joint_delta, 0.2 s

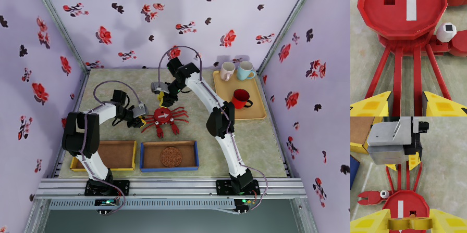R joints 32 139 144 -78 -39 -65, 379 61 166, -16 64 -75, 97 23 -2, 37. L joints -7 102 57 -28 38 64, 339 159 47, 17 -64 -75, -97 -23 -2, 28. Camera -174 2 949, 51 -1 -86, -1 -100 1

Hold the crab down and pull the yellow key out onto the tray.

R497481469525501508490 L501508497476475517489
